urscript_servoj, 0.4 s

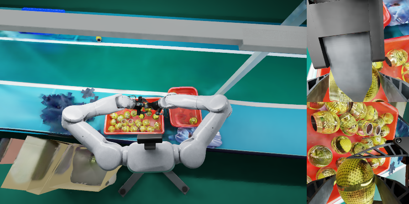R joints 14 -50 -45 -110 -18 -15 6, 349 20 164, 6 69 -73, -2 73 69, 54. L joints -11 -41 42 -109 -53 3 -24, 354 24 160, 5 -69 -73, -98 11 -17, 67. Camera -14 -18 1310, 34 0 -94, -3 -100 -1
servoj([0.2456, -0.8812, -0.7855, -1.9204, -0.3103, -0.2675, 0.1075]) # right
rq_move(87) # right
servoj([-0.1901, -0.7135, 0.7281, -1.8994, -0.9238, 0.0447, -0.4194]) # left
rq_move(49) # left

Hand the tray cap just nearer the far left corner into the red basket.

servoj([0.2518, -0.8648, -0.7939, -1.9272, -0.3212, -0.2754, 0.1005]) # right
rq_move(178) # right
servoj([-0.2028, -0.6751, 0.7429, -1.9020, -0.8997, 0.0159, -0.4375]) # left
rq_move(12) # left
